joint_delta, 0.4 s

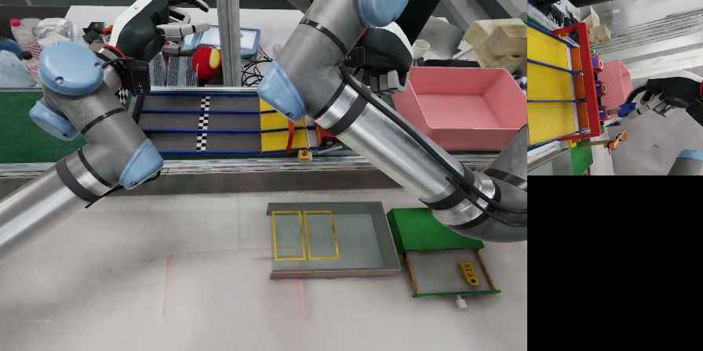R joints 58 -23 84 -144 80 -234, 652 -325 345, -24 10 -96, 38 -91 -19, 66, tips -19 100 199, -15 179 200, -17 126 121, -38 126 106, -58 118 91. L joints -52 -143 -85 27 69 24, 811 42 466, 5 -99 15, 100 5 0, 51, tips 6 103 197, 3 168 198, 8 123 121, 30 123 107, 51 116 93. Camera 183 -26 823, 52 -8 -85, -7 -100 5

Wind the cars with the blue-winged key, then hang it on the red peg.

R544585313424611642453t500500500m500500500r500500500 L500500500500500500507t500500500i500499500r500500500
